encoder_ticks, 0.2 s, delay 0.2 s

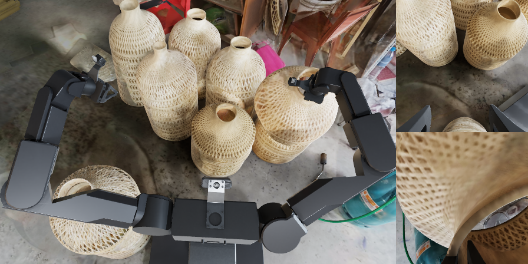R joints -132 49 119 -68 -97 57 85, 501 -363 916, 33 -11 -94, 90 -27 35, 7. L joints -4 -122 22 83 132 -26 -71, 388 398 1023, 53 -35 -77, -54 -84 1, 49. Camera -149 46 1683, 51 3 -86, 7 -100 0
548,2604,3397,1272,942,2702,3014,7,2001,656,2302,2993,3548,1751,1240,49

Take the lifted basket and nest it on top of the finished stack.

453,2602,3439,1130,881,2640,3019,0,1870,605,2440,2955,3560,1722,1255,50
